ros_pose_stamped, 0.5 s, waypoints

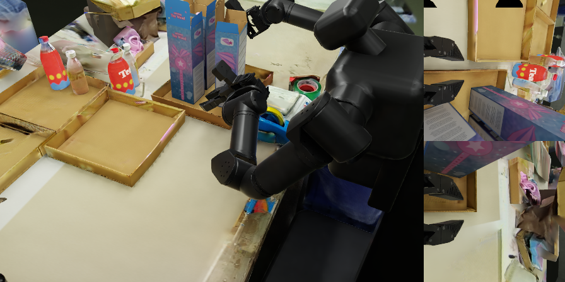R 669 -492 110, 73 -3 -68, 1 -100 5, 41. L 511 -118 109, 75 -10 -65, 1 -99 16, 40. Camera -105 940 1015, 37 -65 -67, -87 -49 0
right_pose: {position: {x: 0.6688, y: -0.4920, z: 0.1101}, orientation: {x: 0.918, y: 0.016, z: 0.397, w: 0.021}}
right_gripper: {position: 0.0411}
left_pose: {position: {x: 0.5108, y: -0.1184, z: 0.1088}, orientation: {x: 0.908, y: 0.036, z: 0.410, w: 0.073}}
left_gripper: {position: 0.0397}

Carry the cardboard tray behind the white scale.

right_pose: {position: {x: 0.6656, y: -0.4939, z: 0.1144}, orientation: {x: 0.918, y: 0.016, z: 0.397, w: 0.022}}
right_gripper: {position: 0.0500}
left_pose: {position: {x: 0.5076, y: -0.1189, z: 0.1147}, orientation: {x: 0.907, y: 0.031, z: 0.413, w: 0.073}}
left_gripper: {position: 0.0503}
